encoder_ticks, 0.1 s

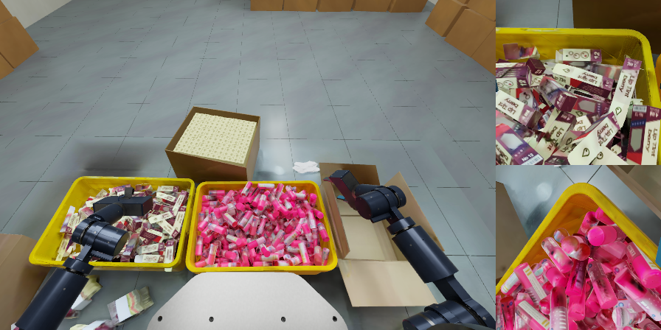R joints 117 -91 70 65 5 -54 -112, 625 -355 361, 59 15 -80, -57 -62 -54, 92. L joints -79 -91 105 -101 20 45 -22, 581 419 380, 74 1 -67, 1 -100 -1, 92. Torso joints 227. Base. Camera 154 0 1122, 61 0 -79, 0 -100 0
3379,1018,2841,2791,2110,1436,772,92,1150,1014,3247,899,2276,2562,1801,92,227,0,0,2048

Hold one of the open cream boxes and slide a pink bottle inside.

3396,1016,2830,2760,2151,1434,890,91,1150,1014,3247,899,2276,2562,1801,91,227,0,0,2048
